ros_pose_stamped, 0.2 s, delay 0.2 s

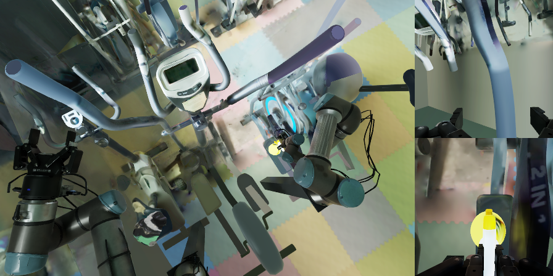R 253 -549 469, 0 1 -100, -2 -100 -1, 16. L 660 341 1565, 82 -58 0, 58 82 0, 88. Camera 357 71 2074, 16 -10 -98, -52 -85 0
right_pose: {position: {x: 0.2534, y: -0.5489, z: 0.4685}, orientation: {x: -1.000, y: 0.010, z: 0.000, w: 0.003}}
right_gripper: {position: 0.0160}
left_pose: {position: {x: 0.6596, y: 0.3411, z: 1.5654}, orientation: {x: 0.214, y: 0.672, z: -0.215, w: 0.675}}
left_gripper: {position: 0.0876}

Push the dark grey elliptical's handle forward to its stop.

right_pose: {position: {x: 0.2530, y: -0.5492, z: 0.4681}, orientation: {x: -1.000, y: 0.010, z: 0.000, w: 0.003}}
right_gripper: {position: 0.0001}
left_pose: {position: {x: 0.6770, y: 0.3343, z: 1.6069}, orientation: {x: 0.213, y: 0.673, z: -0.214, w: 0.675}}
